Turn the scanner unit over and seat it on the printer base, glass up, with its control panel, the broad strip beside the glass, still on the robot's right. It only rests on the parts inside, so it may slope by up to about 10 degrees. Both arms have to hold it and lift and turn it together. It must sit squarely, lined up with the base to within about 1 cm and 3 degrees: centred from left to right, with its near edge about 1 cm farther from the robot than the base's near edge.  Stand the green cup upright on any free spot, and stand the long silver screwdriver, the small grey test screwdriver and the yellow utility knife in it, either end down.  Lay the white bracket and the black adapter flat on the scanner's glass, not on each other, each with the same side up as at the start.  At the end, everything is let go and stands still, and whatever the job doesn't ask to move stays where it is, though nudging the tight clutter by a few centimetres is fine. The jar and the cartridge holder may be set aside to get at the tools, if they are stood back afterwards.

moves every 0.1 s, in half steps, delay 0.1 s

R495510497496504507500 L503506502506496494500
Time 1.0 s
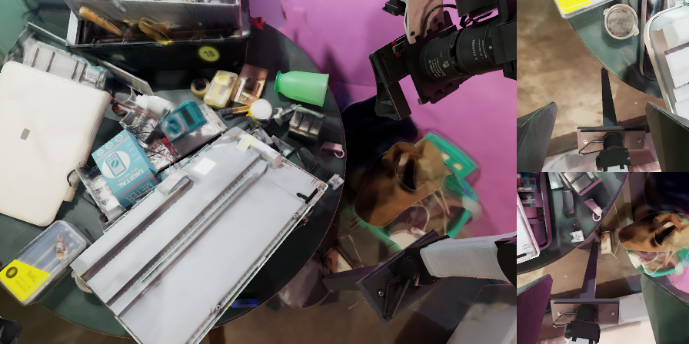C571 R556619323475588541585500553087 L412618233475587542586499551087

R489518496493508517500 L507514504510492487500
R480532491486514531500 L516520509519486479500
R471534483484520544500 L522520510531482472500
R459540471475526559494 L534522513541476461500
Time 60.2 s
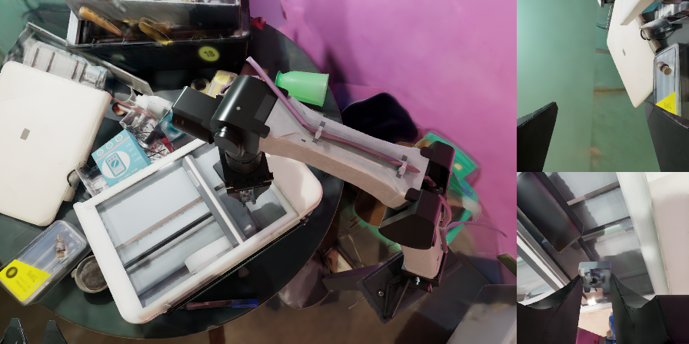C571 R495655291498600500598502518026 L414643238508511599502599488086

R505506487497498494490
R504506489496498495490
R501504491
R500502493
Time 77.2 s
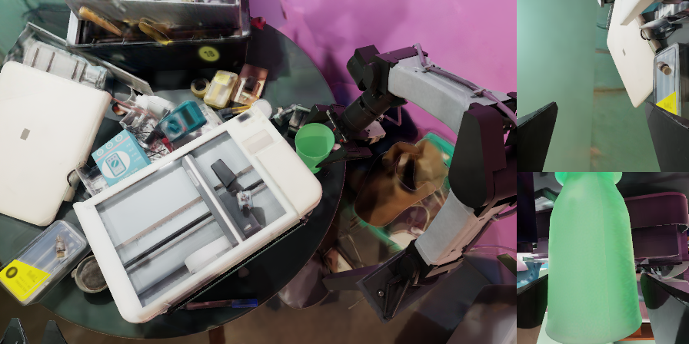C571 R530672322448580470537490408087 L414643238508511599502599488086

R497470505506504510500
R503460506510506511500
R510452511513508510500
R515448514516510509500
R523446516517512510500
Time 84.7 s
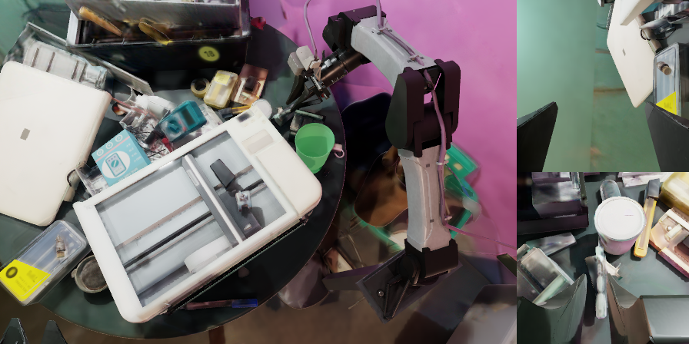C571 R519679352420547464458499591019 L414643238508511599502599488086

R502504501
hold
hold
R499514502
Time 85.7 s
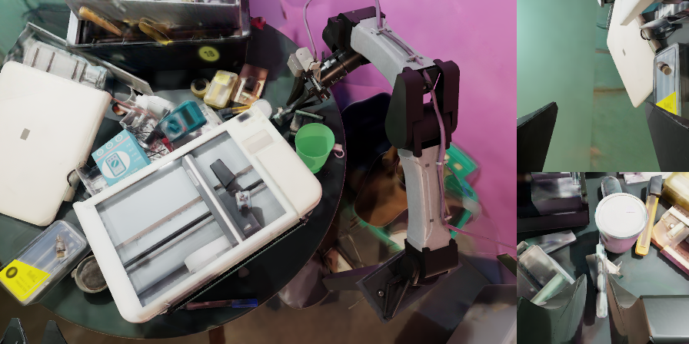C571 R519681352420548463458500591019 L414643238508511599502599488086

R499538506494500499500
R499530506
R497528505
R497526505
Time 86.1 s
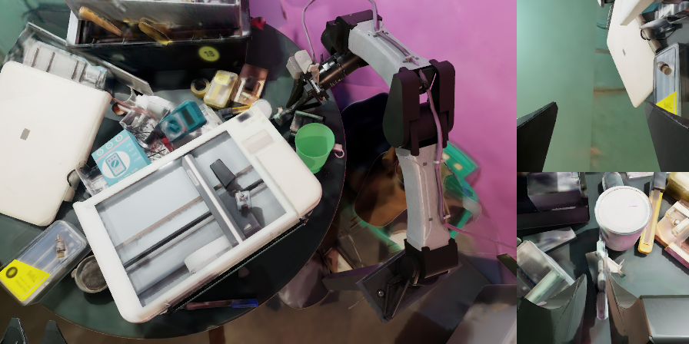C571 R519683352421548462458501591019 L414643238508511599502599488086

R497526505
R499522502
R500516500
R501516498
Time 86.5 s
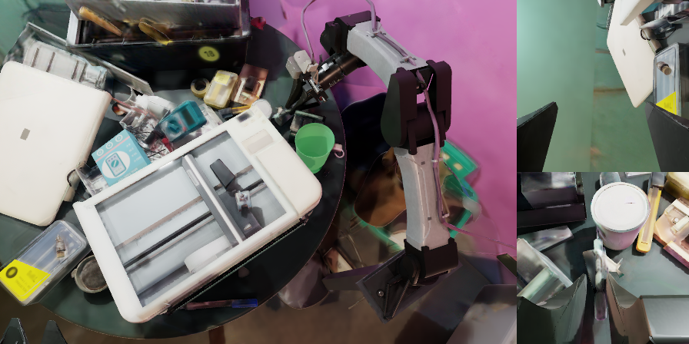C571 R519684353420547462458501591019 L414643238508511599502599488086

R501516498
R502516497
R505514496
R505514496
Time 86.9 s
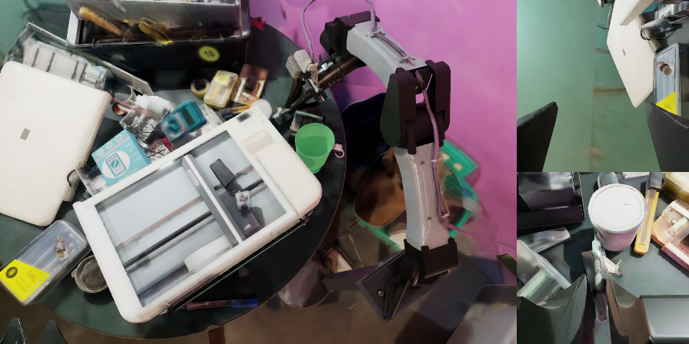C571 R518684353420546463458501591019 L414643238508511599502599488086

R505514496
R505514496
R505512496
R503512495
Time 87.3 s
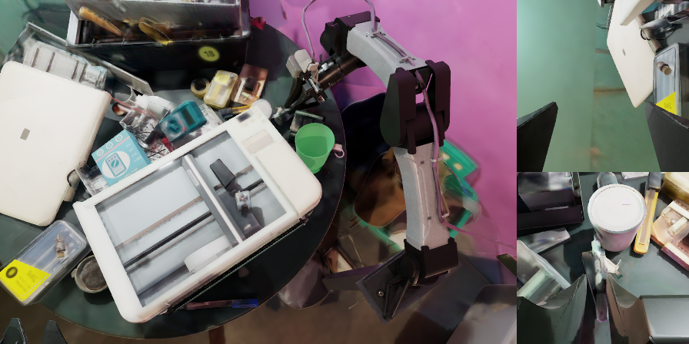C571 R518684353419546463459501591019 L414643238508511599502599488086

R503512495
R505512496499498495481
R505512496499498495481
R504514498500498496493
R504512498500498496494
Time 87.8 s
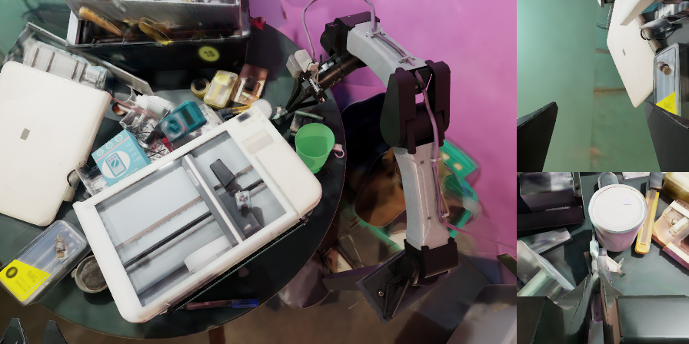C571 R518684353419545462459502591008 L414643238508511599502599488086

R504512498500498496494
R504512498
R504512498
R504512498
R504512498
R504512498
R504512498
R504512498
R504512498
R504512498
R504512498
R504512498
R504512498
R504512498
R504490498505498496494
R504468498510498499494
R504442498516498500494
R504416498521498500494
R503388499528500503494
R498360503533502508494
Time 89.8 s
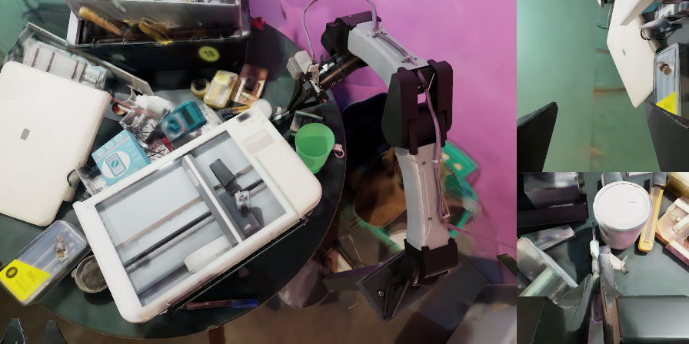C571 R520683352422549462457501590008 L414643238508511599502599488086

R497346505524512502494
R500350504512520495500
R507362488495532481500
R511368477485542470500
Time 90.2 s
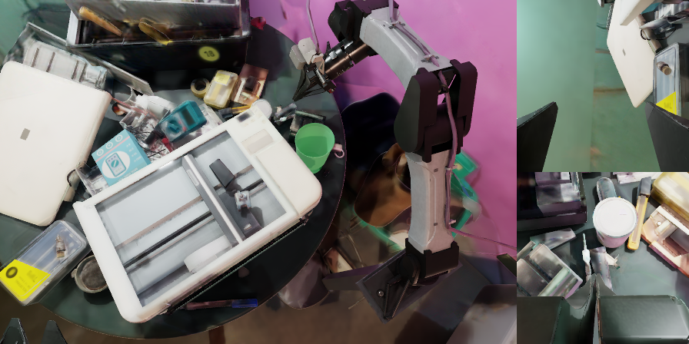C571 R522670353423556470463499593000 L414643238508511599502599488086

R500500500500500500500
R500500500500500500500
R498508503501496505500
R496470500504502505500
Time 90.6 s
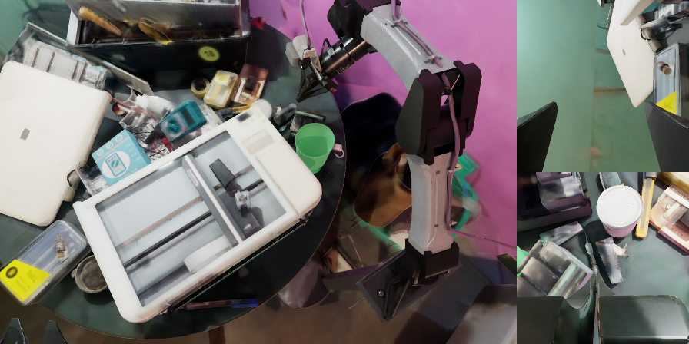C571 R524674352428562469467508594000 L414643238508511599502599488086

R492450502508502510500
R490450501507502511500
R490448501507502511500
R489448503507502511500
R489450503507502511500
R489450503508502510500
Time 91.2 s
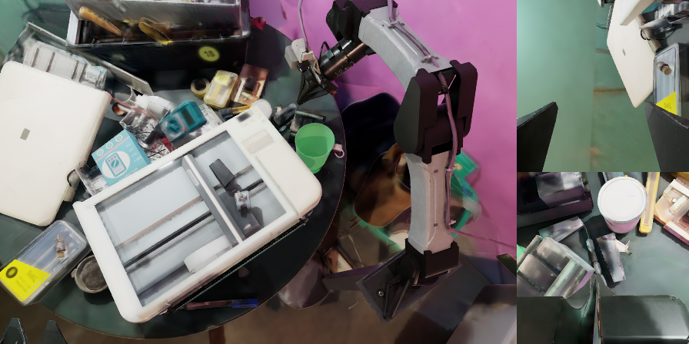C571 R524674352428562469467507594000 L414643238508511599502599488086

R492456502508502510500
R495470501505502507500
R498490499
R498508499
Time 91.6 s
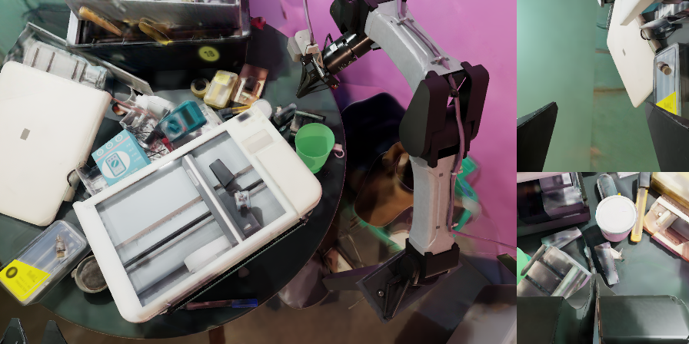C571 R522667353424559472467502594000 L414643238508511599502599488086

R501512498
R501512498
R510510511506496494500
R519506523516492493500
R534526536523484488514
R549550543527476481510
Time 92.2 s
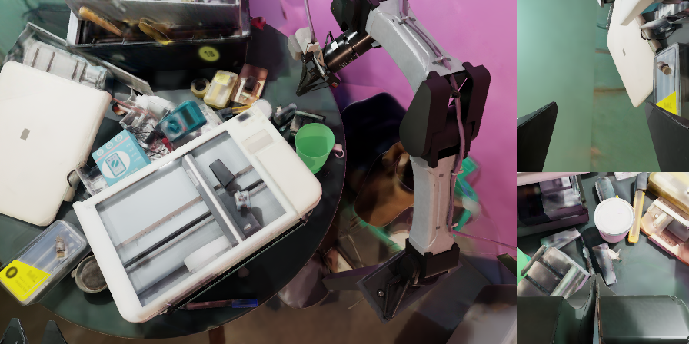C571 R524665355426562474464496593007 L414643238508511599502599488086

R552588533518470478516
R549612519509466477508
R535612511506464482505
R524602510505462487500
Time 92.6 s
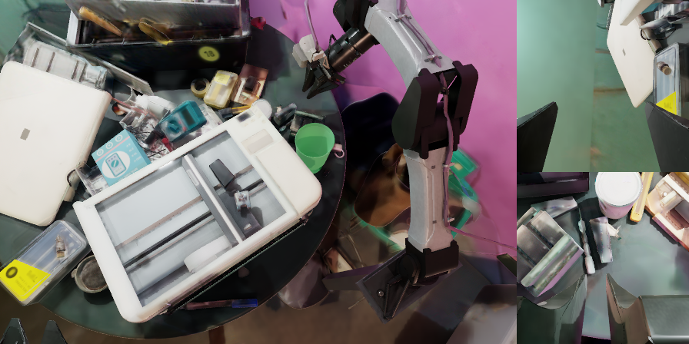C571 R529678357435568465452499588019 L414643238508511599502599488086

R517570510507472492500
R512544507507480495500
R510524506505486496500
R509520505503490495500
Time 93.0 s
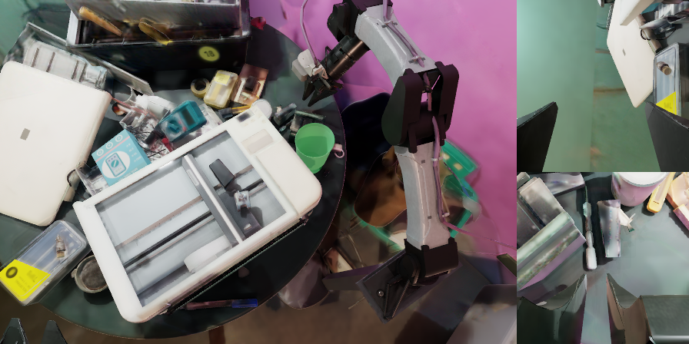C571 R530682357438569463446496584019 L414643238508511599502599488086

R510522503501492494500
R510522503501492494500
R508520502499494495500
R505518499498496496500
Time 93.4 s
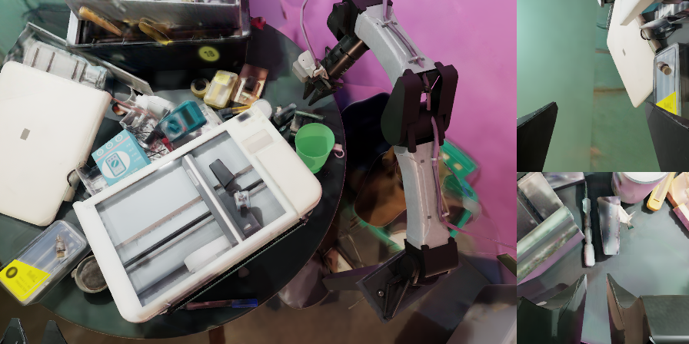C571 R531684358440571462443496582019 L414643238508511599502599488086

R503508499
hold
hold
hold
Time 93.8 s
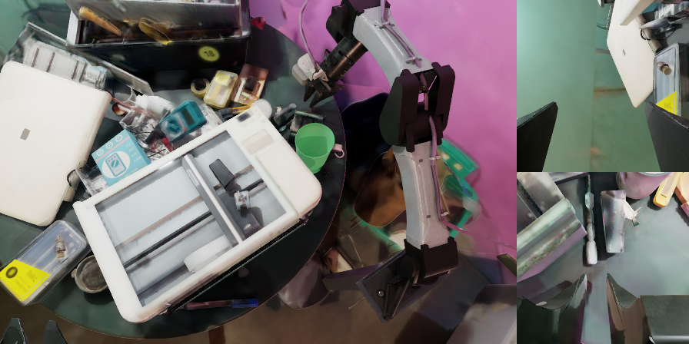C571 R532685358441571462443497582019 L414643238508511599502599488086

hold
R500508496498504499500
R501516494499506497500
R503522490498508496500
R504508489498508496500
R504492493501508498500
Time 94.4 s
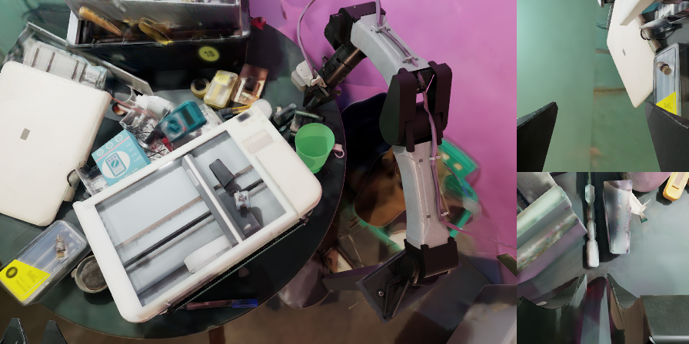C571 R532691357441571462444498583019 L414643238508511599502599488086

R503494495501506498500
R503494495
R504494493
R504494493
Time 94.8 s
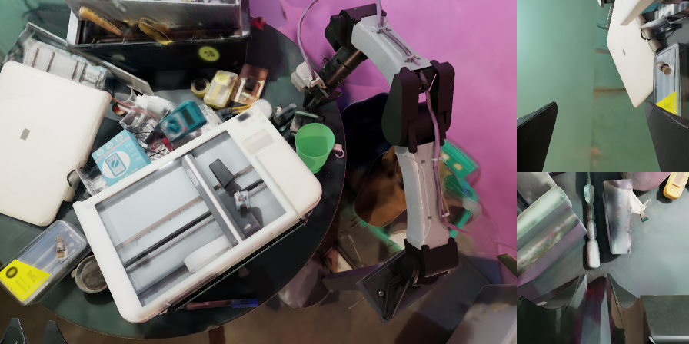C571 R532691357441571463445498583019 L414643238508511599502599488086

R502494492
R502494492
R504494493
R503494495
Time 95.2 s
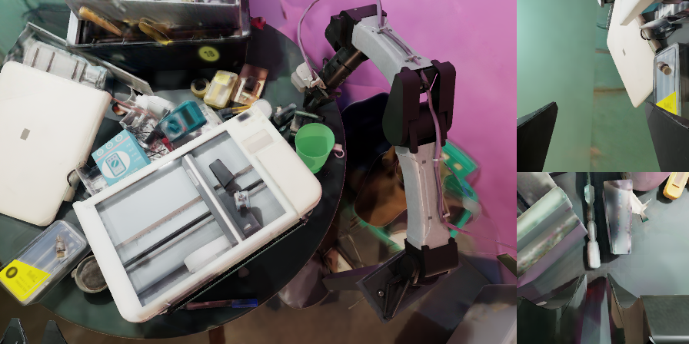C571 R532691357440571463446498584019 L414643238508511599502599488086

R501494498
R502494501
R501494503
R501494503
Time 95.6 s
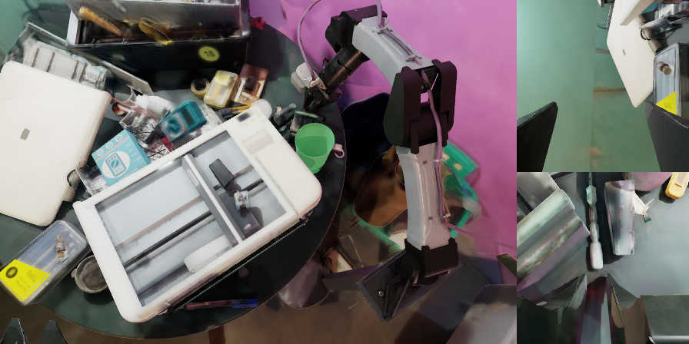C571 R532691356440571463446499584019 L414643238508511599502599488086

R501494503
R501496503
R501496503
R499496502
R499496502
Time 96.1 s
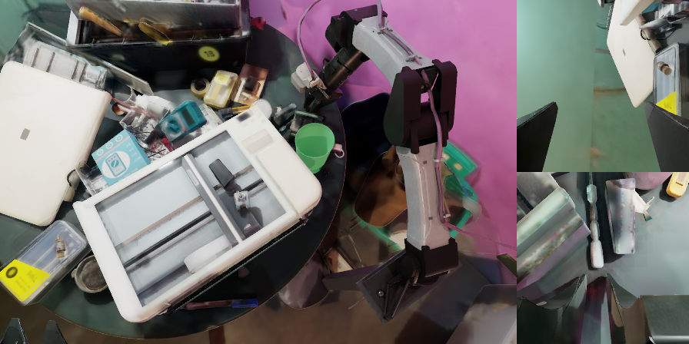C571 R532691356441572463446499584019 L414643238508511599502599488086

R499496502
R497496501
R492496498
R487498495499496502500
R482500492
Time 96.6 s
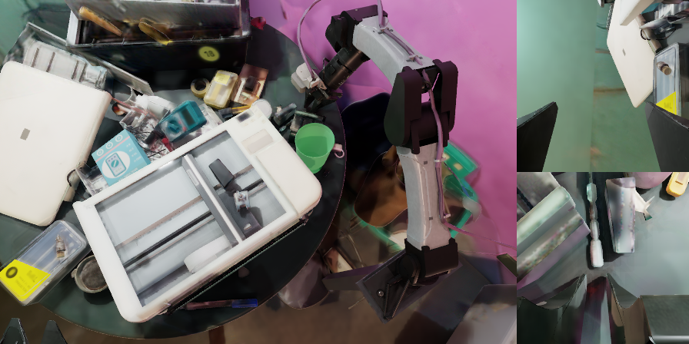C571 R532691356441572463446499584019 L414643238508511599502599488086

R478502487497494501500
R472502484497492501500
R471504483497492501500
R474508485497492501500
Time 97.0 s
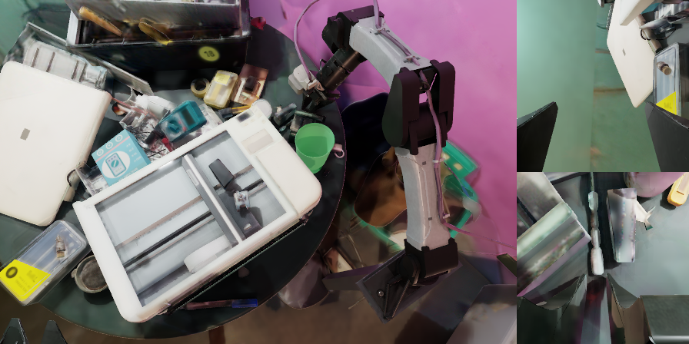C571 R530691354442572461444499583019 L414643238508511599502599488086

R479510485496494500500
R484514488496496500500
R489520491496496500500
R492520493494498499500
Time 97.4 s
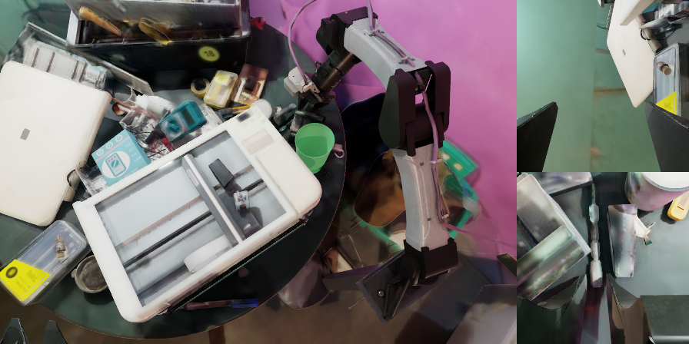C571 R528691354443572461443499582019 L414643238508511599502599488086

R492520493494498499500
R492520493
R492520493
R492520493
R494520494
R496518495
R499514497
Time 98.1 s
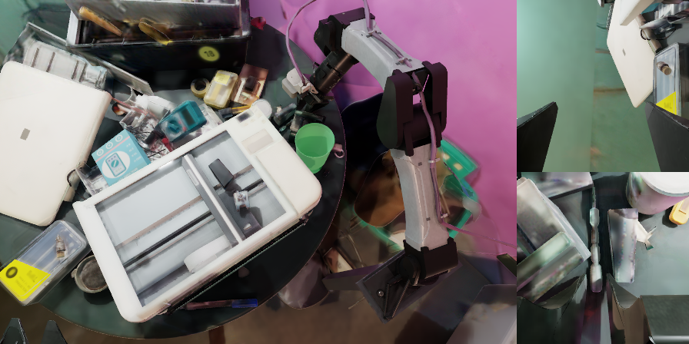C571 R527692353443572459442500581019 L414643238508511599502599488086

R499514497
R499514497
R499512497
R499512497
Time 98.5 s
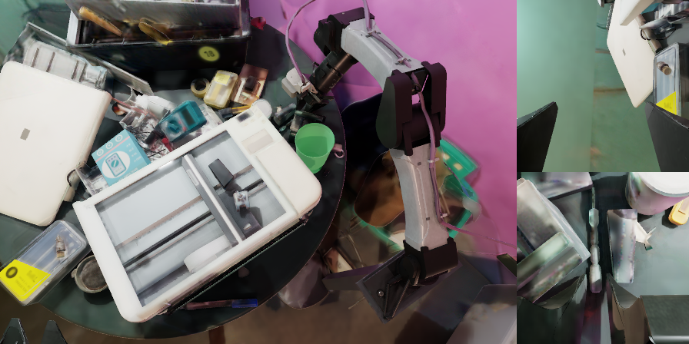C571 R527692353443571459442500582019 L414643238508511599502599488086

R501512498
R502512497
R502512497
R502512497
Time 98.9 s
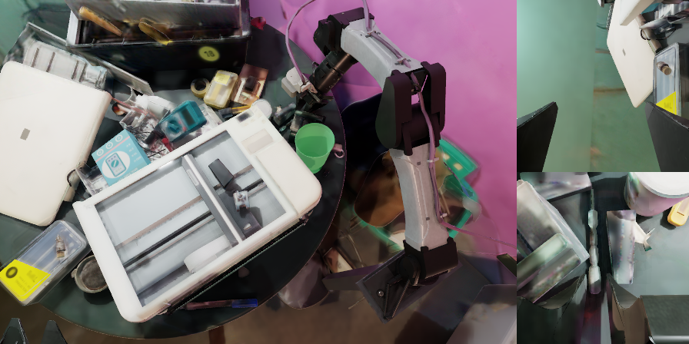C571 R527692353443571459442500582019 L414643238508511599502599488086

R503512495
R503512495498500499481
R503512495498500499481
R505510496498498499493
R505508496
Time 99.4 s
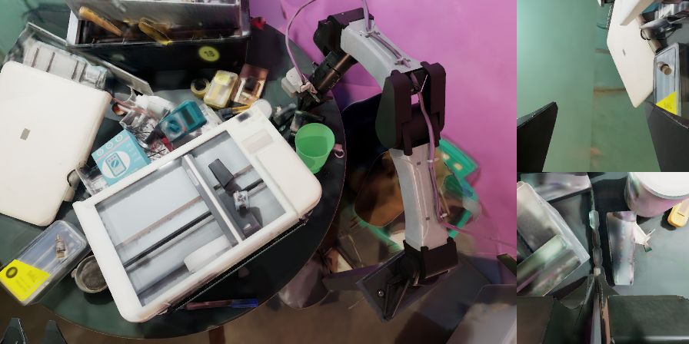C571 R527692353442571459442501582004 L414643238508511599502599488086

R505508496
R504510498
R504510498
R505510496
R505508496
R505508496
R505508496
R504510498
R504510498
R504510498
R504508498
R505508496
R504510498
R504508498
R505508496
R504508498499498497514
R504510498499498497508
R505510499501498498505
R508510498
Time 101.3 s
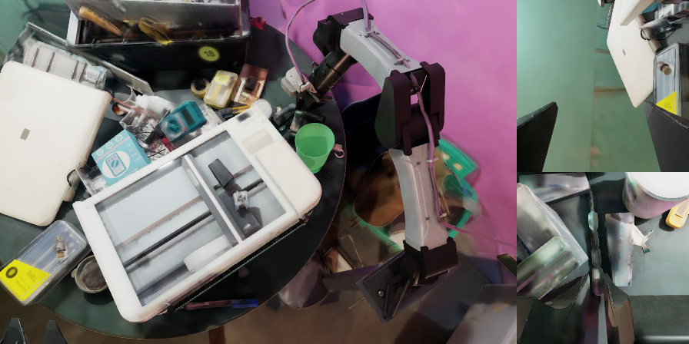C571 R526692353442570459442500582012 L414643238508511599502599488086

R507508495
R507508495
R507508495
R507496495
